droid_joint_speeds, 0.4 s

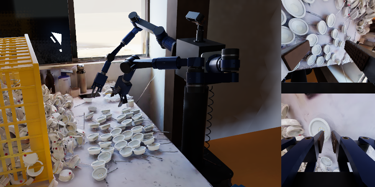R joints -35 6 -91 127 19 84, 551 -515 50, 51 21 -84, -86 10 -50, 17. L joints -6 52 -77 65 -49 109, 521 49 207, 20 -50 -84, 33 -78 54, 74. Camera 933 1618 845, -32 -88 -34, -94 34 0

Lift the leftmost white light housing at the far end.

[0.10, -0.13, -0.09, -0.06, 0.11, 0.07, 0.78, 0.00, 0.00, 0.00, 0.00, 0.00, 0.00, 0.00]
